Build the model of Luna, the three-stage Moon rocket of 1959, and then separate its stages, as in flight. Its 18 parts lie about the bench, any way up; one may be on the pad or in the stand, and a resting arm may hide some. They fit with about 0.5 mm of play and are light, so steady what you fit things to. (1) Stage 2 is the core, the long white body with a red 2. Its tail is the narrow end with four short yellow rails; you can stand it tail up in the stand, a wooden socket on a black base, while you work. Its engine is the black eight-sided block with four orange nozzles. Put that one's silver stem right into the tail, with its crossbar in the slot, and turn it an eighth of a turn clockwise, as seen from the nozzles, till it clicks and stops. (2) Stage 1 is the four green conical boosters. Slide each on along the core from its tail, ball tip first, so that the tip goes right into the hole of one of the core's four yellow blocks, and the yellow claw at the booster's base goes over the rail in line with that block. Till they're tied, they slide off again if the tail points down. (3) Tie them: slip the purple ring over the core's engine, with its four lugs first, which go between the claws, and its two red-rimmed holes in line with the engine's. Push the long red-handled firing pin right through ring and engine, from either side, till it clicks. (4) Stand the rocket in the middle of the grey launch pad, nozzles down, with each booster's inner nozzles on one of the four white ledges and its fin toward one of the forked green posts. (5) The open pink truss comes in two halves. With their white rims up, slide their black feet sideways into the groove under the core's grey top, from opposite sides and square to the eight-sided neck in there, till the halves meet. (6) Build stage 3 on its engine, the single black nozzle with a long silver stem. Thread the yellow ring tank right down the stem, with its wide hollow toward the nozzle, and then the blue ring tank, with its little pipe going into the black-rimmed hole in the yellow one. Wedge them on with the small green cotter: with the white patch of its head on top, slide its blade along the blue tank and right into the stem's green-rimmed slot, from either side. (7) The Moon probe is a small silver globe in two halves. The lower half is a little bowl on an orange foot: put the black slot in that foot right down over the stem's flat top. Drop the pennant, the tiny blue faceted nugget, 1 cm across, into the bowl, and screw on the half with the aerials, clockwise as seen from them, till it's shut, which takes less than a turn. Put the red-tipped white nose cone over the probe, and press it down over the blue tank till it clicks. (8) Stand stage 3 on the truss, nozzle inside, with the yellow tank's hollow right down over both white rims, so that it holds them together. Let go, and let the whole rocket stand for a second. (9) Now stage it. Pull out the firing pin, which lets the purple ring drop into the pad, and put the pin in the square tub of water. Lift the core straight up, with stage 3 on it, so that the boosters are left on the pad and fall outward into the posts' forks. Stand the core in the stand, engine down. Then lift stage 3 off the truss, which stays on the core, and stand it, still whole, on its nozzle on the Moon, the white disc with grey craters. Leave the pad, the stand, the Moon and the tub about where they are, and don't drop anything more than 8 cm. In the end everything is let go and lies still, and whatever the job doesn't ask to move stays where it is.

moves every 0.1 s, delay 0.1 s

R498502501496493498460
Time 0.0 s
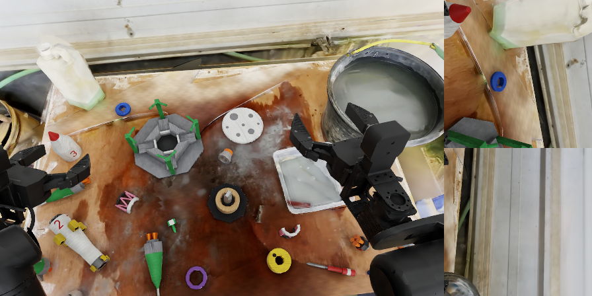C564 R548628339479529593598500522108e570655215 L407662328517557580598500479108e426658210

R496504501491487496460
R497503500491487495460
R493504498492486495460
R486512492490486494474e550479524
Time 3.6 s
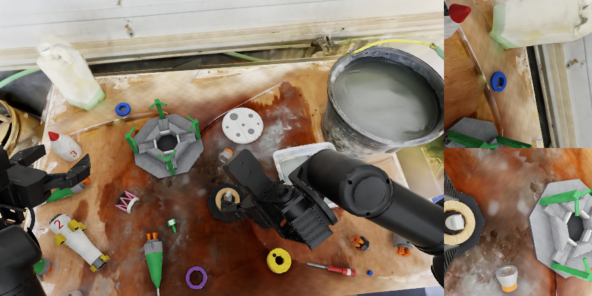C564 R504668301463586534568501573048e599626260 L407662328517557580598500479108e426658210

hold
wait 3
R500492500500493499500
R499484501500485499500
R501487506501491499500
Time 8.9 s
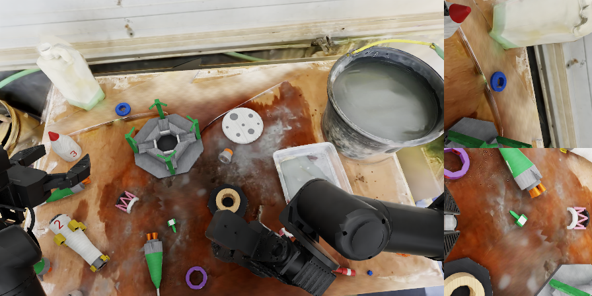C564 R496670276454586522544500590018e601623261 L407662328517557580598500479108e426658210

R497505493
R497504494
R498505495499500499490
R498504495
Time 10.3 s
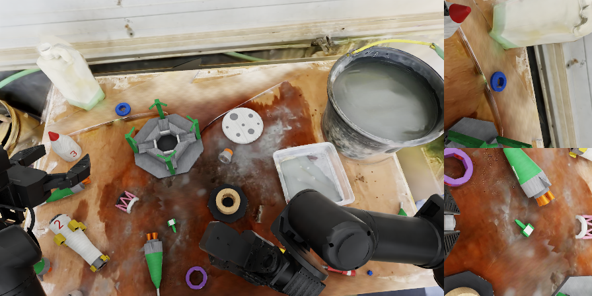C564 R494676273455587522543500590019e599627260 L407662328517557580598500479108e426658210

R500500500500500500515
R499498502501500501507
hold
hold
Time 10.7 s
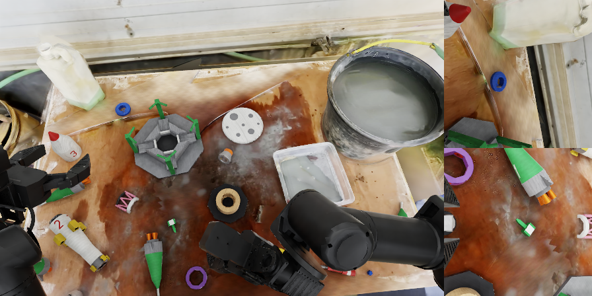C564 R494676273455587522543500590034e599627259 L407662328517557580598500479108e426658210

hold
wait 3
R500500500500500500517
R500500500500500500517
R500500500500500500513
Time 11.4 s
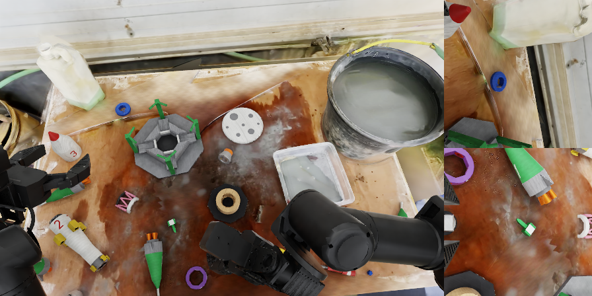C564 R494676273455587522543500590043e599627259 L407662328517557580598500479108e426658210

R500500500500500500505
hold
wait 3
R503491499
R505481497
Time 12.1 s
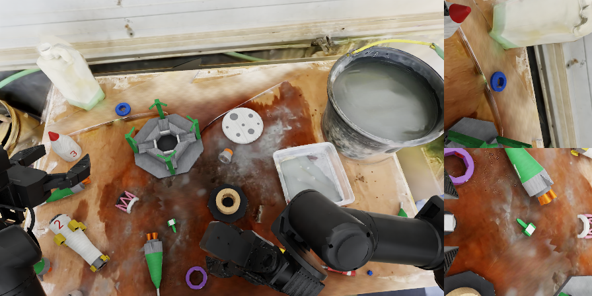C564 R494676273455587521543500590051e599626259 L407662328517557580598500479108e426658210

R506476499
R506476499
R504485501
R501494502
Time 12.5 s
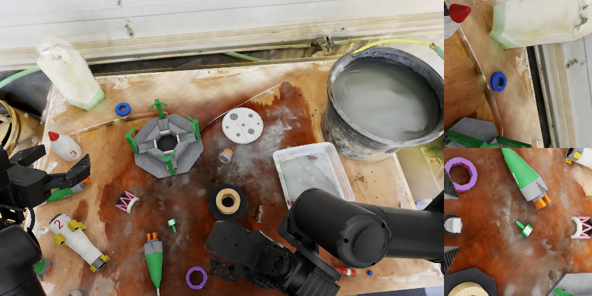C564 R497668272455587521543500590051e601623262 L407662328517557580598500479108e426658210

hold
hold
hold
R510492497 L500494486501500501460
R521484493 L500488472502501502460
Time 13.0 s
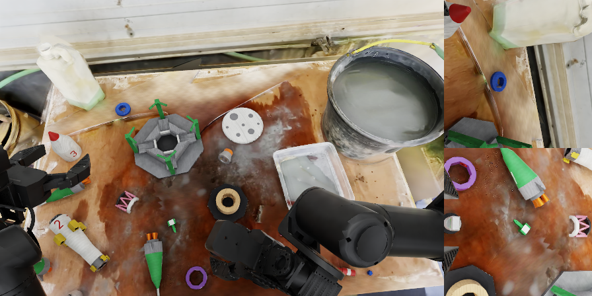C564 R497666271455587521543500590051e602621262 L407661328517556581598501479106e426658209

R525480492501499500500 L500487465502501502460
R516487496 L500492478501500501470e494497475
R520489498 L502497480504496498487e511499471
R528488496 L501498473506492496495
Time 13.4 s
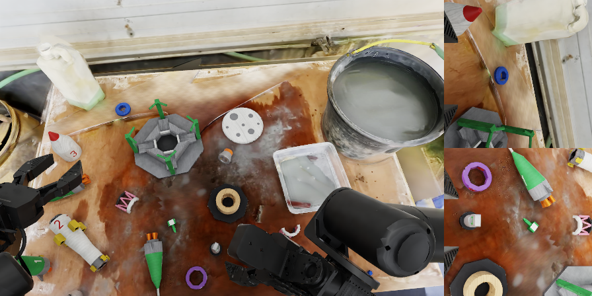C564 R506660269454586521542500591051e610614258 L408657318517554583598502478063e428657199

R532488498500501499500 L502500470505491494500
R519494500 L502499473505488493500
R507498501e503501494 L502501474504485491500e498476435
Re497508498 L500505471500484490500
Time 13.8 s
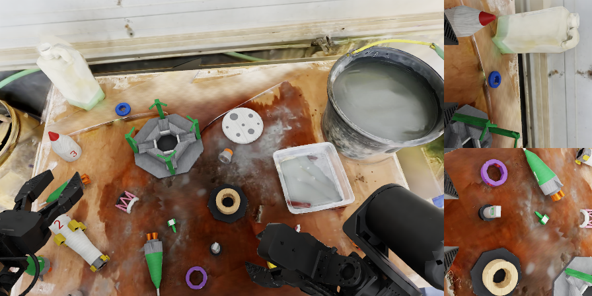C564 R515657269455587522543499590051e619606252 L411655308509544589600494493061e438654182

L499505472498484490500
L501505475497485491500
L502508476495485490500e496474464
L503510477493486490500e496478473
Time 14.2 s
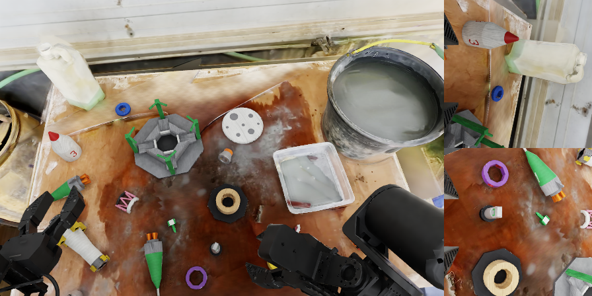C564 R515657268455587521543500590051e619607251 L411656299495545589596478517061e438644163

L504511477491487491500
L506511478490487491500
L506511478490488491500e497490489
Re497507499 L506513478488489491500e495493494
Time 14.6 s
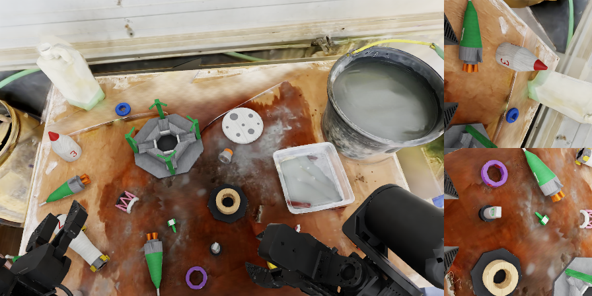C564 R515657268455587521543500590051e619608251 L413661289485557581586468539061e438639156

Re497508499 L506514477487490492500
L506512478487491493500
L506511478486491493500e483500502
L505511480486493494500e471496500
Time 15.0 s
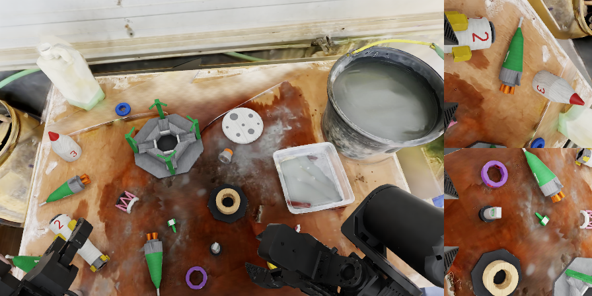C564 R515657268455587521543500590051e618609251 L416666279482573565574467558061e437638155

L507513481487496495500
L505510485490496496500
L503504494496498497500e478491497
L503503495496499498500e471487496
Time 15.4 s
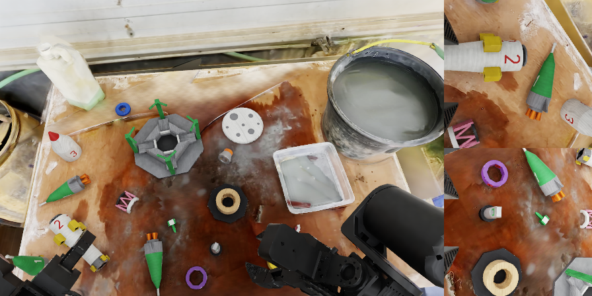C564 R515657268455587521543500590051e618609251 L418670273483584552567471568061e429637156

Re497507499 L504507490494499499500
Re497508499 L505505492495499498500
L503504493495499498500e477490501
L502503495496499499500e472488501
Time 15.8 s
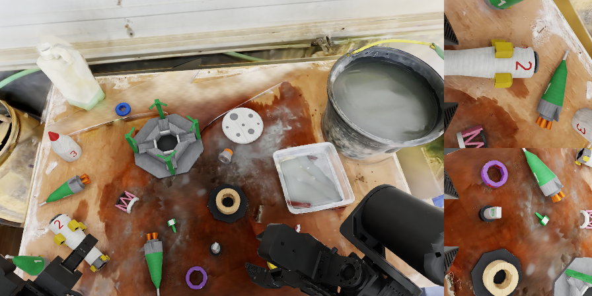C564 R515657268455587521543500590051e618611251 L419672270485588546565474571061e422635155

L504505492495500499500
L504504493496499498500
L502503496497499499500
L501502498e488494501
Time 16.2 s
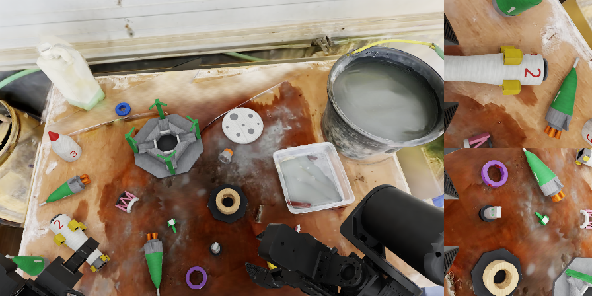C564 R515657268455587521543500590051e618611251 L420673267486590540564477574061e415632156

Le488493500
hold
hold
hold
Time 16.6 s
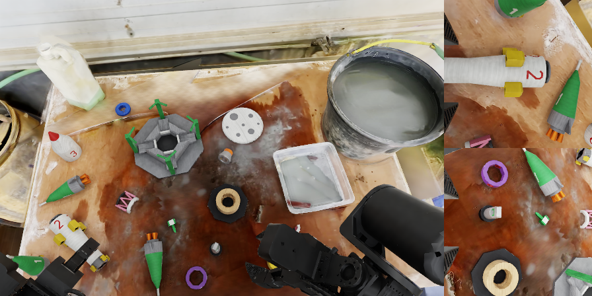C564 R515657268455587521543500590051e617611251 L420674267486591539563478574061e413631156

hold
L499509502501500500500
L498517503502500501500
L498521500501500501500
L500513498e498494495
L500510499e493495499
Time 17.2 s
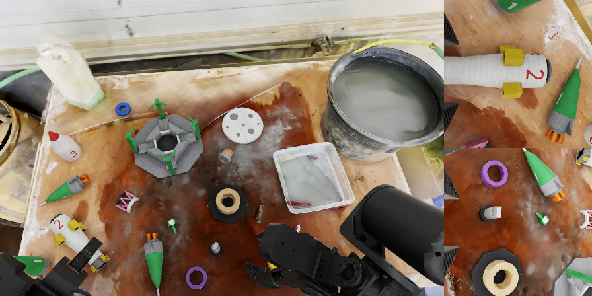C564 R515657268455587521543500590051e617611251 L420679268485589542564476573061e415631154

L500510502
L500510502
L499508503
L499507503
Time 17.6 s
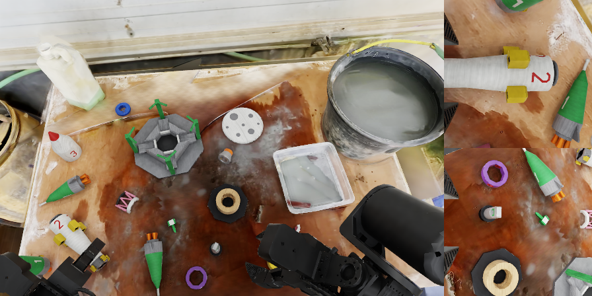C564 R515657268455587521543500590051e617611251 L420683269485590542564477573061e414630155

L499507503
L500505502
L500504501
L500504502e495498501
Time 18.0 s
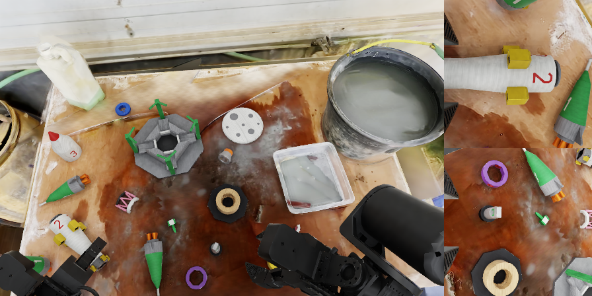C564 R515657268455587521543500590051e617611251 L420685269485590542564477573061e414631155

L499503501500500499460e495498501
L499501500500500500460
L499501499500500500460
L500501499500500500466
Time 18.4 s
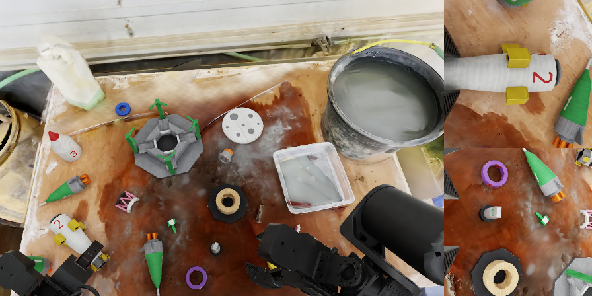C564 R515657268455587521543500590051e617611251 L420686270485589542564476573034e413631156

L500501499500500500467
L500501499499500500467
L500501499499500500467
hold
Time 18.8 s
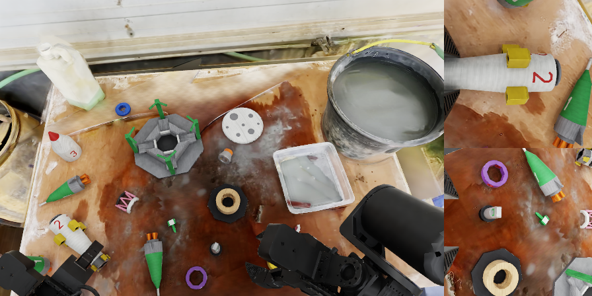C564 R515657268455587521543500590051e617611251 L420686270485590542564476573034e413631155

hold
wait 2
L500488500
L500475500
L511470507500498494490
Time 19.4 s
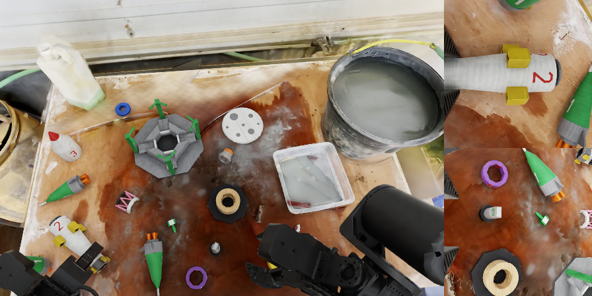C564 R515657268455587521543500590051e617611251 L420684269486591540564478573034e412631157

L522473511499497488490
L528477514499496485490
L530479515498496484490
L522486511499498489490e480504522
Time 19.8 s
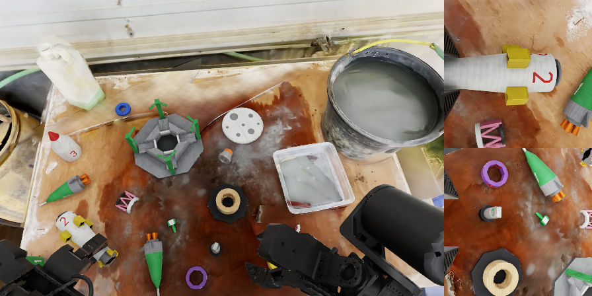C564 R515657268455587521543500590051e617611251 L429675272501593536556470577034e408636164

L521486511499498490490e468494524
L529485509496497486490
L523487509498498489490
L522487509498498489490
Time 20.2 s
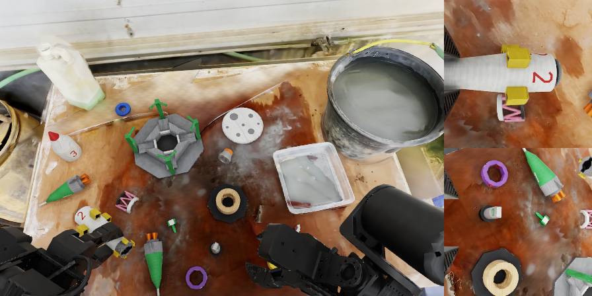C564 R515657268455587521543500590051e617611251 L439670276516593533546464581034e398636175

L529485510496496486490e478497534
L522486510498498490490e480495529
L524486510498498489490
L529485512496496486490
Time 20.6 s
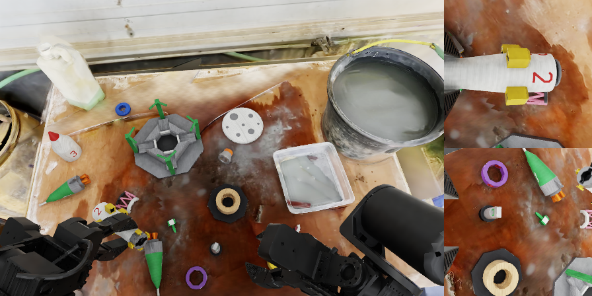C564 R515657268455587521543500590051e617611251 L448666279530591529536461585034e391636185

L523487510498497489490e494502525
L522487510498497489490
L529485511496496486490
L523488509497497489490e501505523
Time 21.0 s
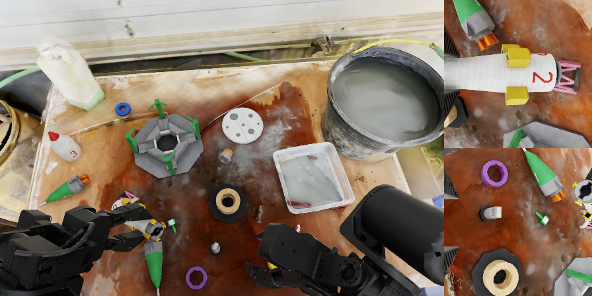C564 R515657268455587521543500590051e617611251 L458661283545586526525460588034e391639195

L523487510497497489490e498501524
L527485512495495487490
L522488510497497490490
L523488509497497489490e505504517
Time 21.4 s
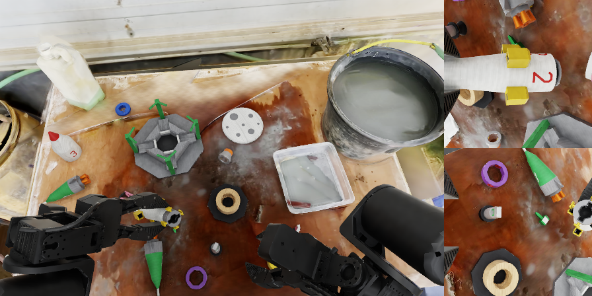C564 R515657268455587521543500590051e617611251 L468657287557578524513463592034e394643204

L528486511494495485490e508506520
L518489509497496490490
L520488510497496489490
L528486511494494485490e516510515
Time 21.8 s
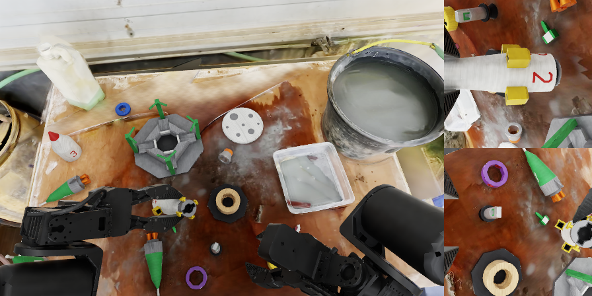C564 R515657268455587521543500590051e617611251 L477653291569569522502467594034e398646210

L532485513493493483490e520511515
L529485514494493484490
L529485513493493483490
L527487512493493484490
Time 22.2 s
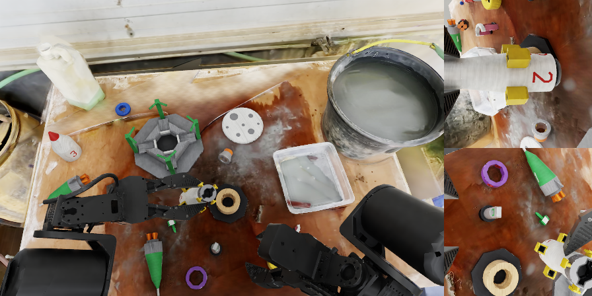C564 R515657268455587521543500590051e617611251 L489648296581554523487478597034e408651215

L516491508496496490490
L513493506497496491490
L513492507496495490490
L514493506496495490490
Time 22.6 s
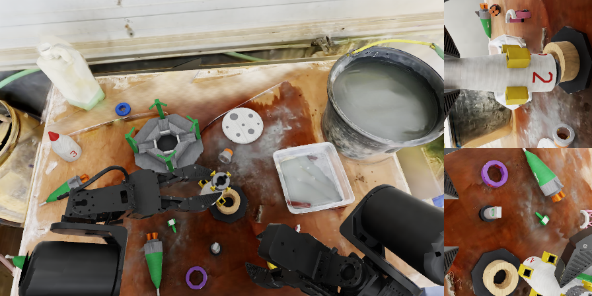C564 R515657268455587521543500590051e617611251 L497645299587541526477487597034e418655215

L508495505497496493490
L507496503497497494490
L506496504498497494490
L506496503498497494490
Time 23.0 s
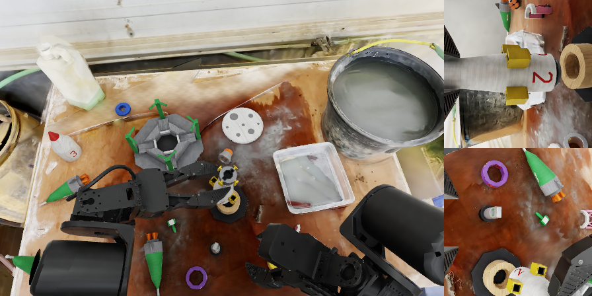C564 R515657268455587521543500590051e617611251 L501643301590533529472493596034e425657213

L505497504498497495490
L506496504498498495490
L506496503498498495490
L504497503498497496490
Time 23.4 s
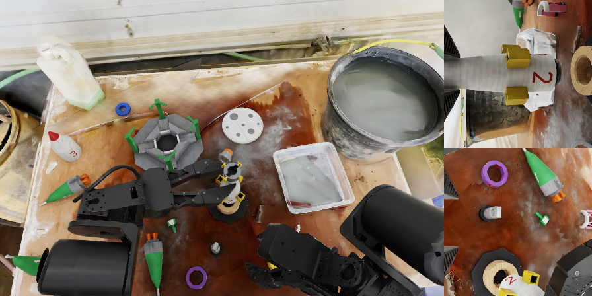C564 R515657268455587521543500590051e617611251 L503642303591528530469498595034e430658212

L502498502499498498490
hold
L499498500
L499498500
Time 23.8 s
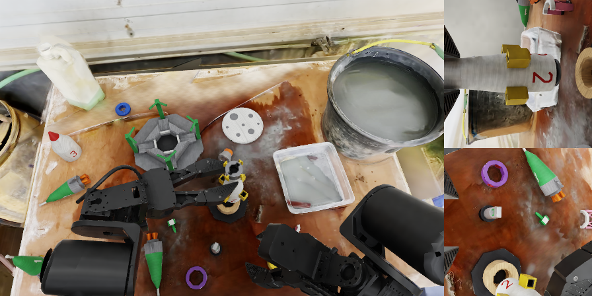C564 R515657268455587521543500590051e617611251 L504642303591526532467500594034e432659211

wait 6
L500504500500501500490
L500508499
L500510499499502499490
L500509499
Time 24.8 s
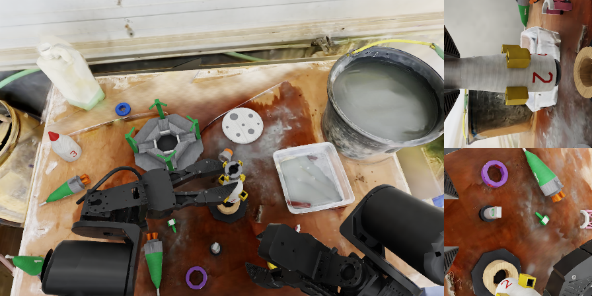C564 R515657268455587521543500590051e617611251 L504643303592525531468500595034e432659210

L500509500
L501508498500502500490
L500508499
L499506499
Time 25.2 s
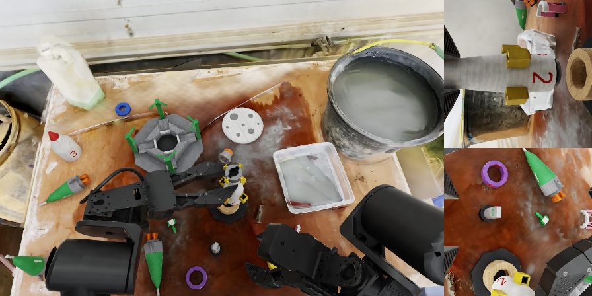C564 R515657268455587521543500590051e617611251 L504646303592524529470500595034e432659208

L500504499
L500502499
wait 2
L500503498501502500490
L500504498502503500490
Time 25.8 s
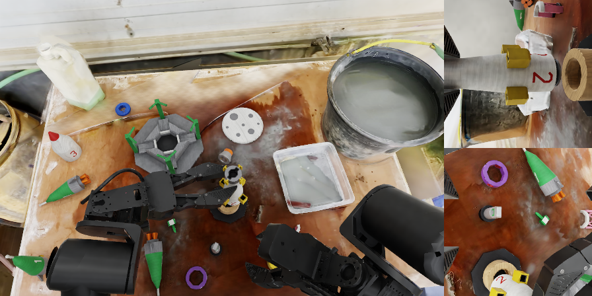C564 R515657268455587521543500590051e617611251 L504647303593524529470500596034e432659207

L499507499
L499508499
L499506499e504500494
L499506500e505500495
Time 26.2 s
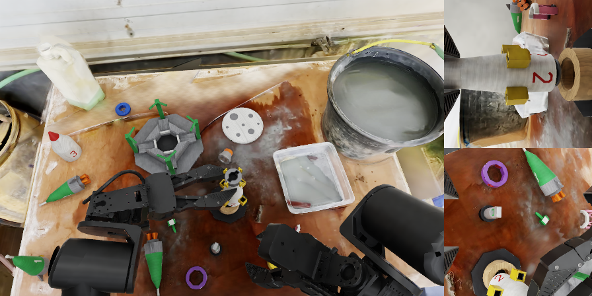C564 R515657268455587521543500590051e617611251 L504650302593524527472499596034e431659206

L501505500
L500506500
L500506500
L500509500
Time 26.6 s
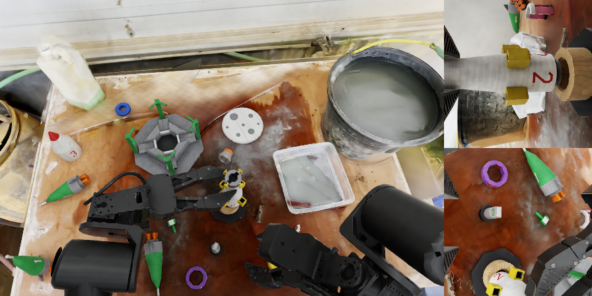C564 R515657268455587521543500590051e617611251 L504651302593524527473498596034e432659204

L499509501
L498509501
L498509501
L498509501
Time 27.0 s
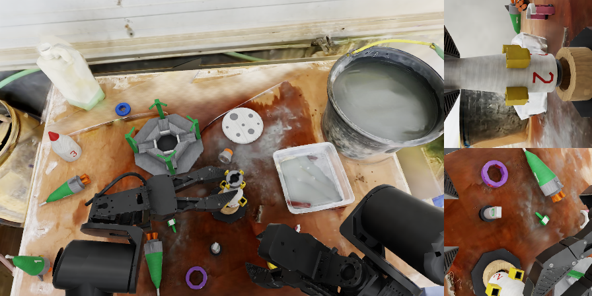C564 R515657268455587521543500590051e617611251 L505651302594523527473497596034e432659204

L498509501
L498509501
L498509501
L497509501
L497509501
L498509501
L498509501
L498509501
L498509501
L498509501
L498503502497498501490
L498498502497498501490
L499493501497499501490
L501487501498499501490
L501483502
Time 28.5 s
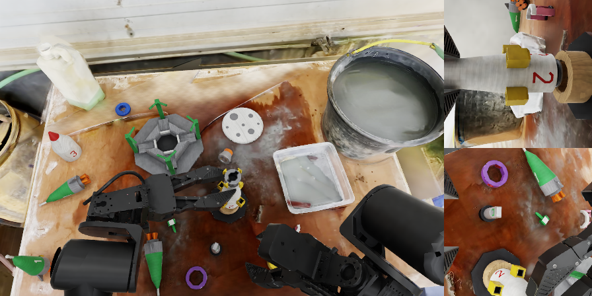C564 R515657268455587521543500590051e617611251 L504650302593525528471502596034e433659206

L502482501501498500490
L501483502
L502482502502498500490
L501489502
